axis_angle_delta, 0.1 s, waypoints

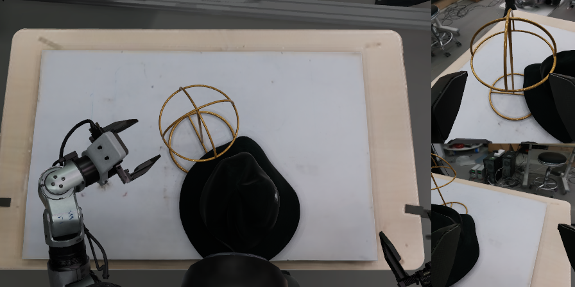R 180 -277 304, 88 40 -27, 41 -91 -3, 82. L 316 172 262, 58 -72 -38, -81 -58 -13, 71. Camera 105 33 1074, 25 1 -97, 5 -100 0

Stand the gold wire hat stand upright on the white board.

left position: 0.3 -0.3 -0.2; rotation: -0.30 -0.91 -0.30 0.1; gripper: 6.6
